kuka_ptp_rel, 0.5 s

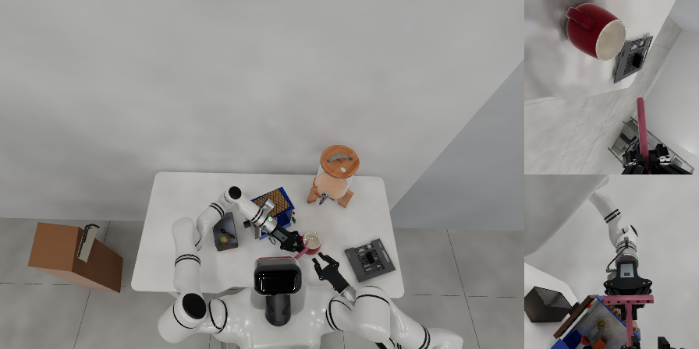R joints -27 77 -156 -86 25 -67 -48, 209 -168 249, 81 58 0, 45 -62 64, 25. L joints -67 -103 127 44 -131 -80 -31, 242 -107 256, -47 -76 -45, 36 -63 69, 9. Camera -93 44 1396, 50 -1 -87, -3 -100 0

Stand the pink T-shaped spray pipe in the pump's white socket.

L: PTP_REL {A1 -1.43, A2 -1.65, A3 -0.80, A4 -3.35, A5 -2.34, A6 -1.71, A7 -3.27}
L: GRIP(0.0)
